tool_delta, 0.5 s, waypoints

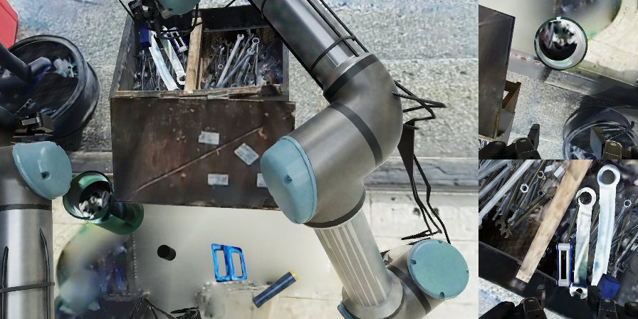R -261 718 651, -10 97 20, -90 0 -44, 52. L -498 656 332, -8 94 33, -98 0 -21, 61. Camera 1064, -12 93 36, 99 13 0

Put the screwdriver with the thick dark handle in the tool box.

R508471497502502513499 L500500500500500500501
